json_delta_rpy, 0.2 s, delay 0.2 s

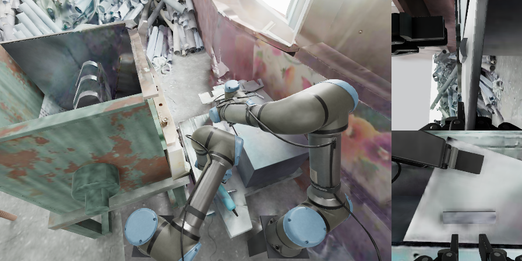R 629 -120 25, 4 -7 -100, 95 31 2, 26. L 607 -34 -12, 100 8 4, 4 -3 -100, 7. Camera -127 66 920, 62 3 -79, 1 -100 -3

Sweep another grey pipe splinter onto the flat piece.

{"right": {"position": {"x": 0.1, "y": 0.7, "z": -0.6}}, "left": {"grip": 0.00}}
